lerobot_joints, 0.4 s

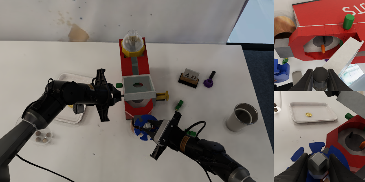R joints 24 69 -26 -65 -27 41, 245 -63 187, 52 74 -42, 85 -51 16, 26. L joints -28 88 -74 -26 46 -105, 335 50 232, 38 -52 -76, 92 12 37, 19. Camera -5 -18 854, 50 0 -86, 2 -100 1
{"right_j1.pos": 23.8, "right_j2.pos": 69.4, "right_j3.pos": -26.2, "right_j4.pos": -65.5, "right_j5.pos": -27.1, "right_j6.pos": 41.1, "right_grip.pos": 26, "left_j1.pos": -28.5, "left_j2.pos": 87.7, "left_j3.pos": -73.6, "left_j4.pos": -26.4, "left_j5.pos": 45.5, "left_j6.pos": -104.8, "left_grip.pos": 19}

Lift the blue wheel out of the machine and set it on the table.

{"right_j1.pos": 40.0, "right_j2.pos": 76.0, "right_j3.pos": -18.2, "right_j4.pos": -52.0, "right_j5.pos": -29.9, "right_j6.pos": 30.7, "right_grip.pos": 16, "left_j1.pos": -30.2, "left_j2.pos": 87.1, "left_j3.pos": -60.3, "left_j4.pos": -33.7, "left_j5.pos": 31.2, "left_j6.pos": -94.7, "left_grip.pos": 13}
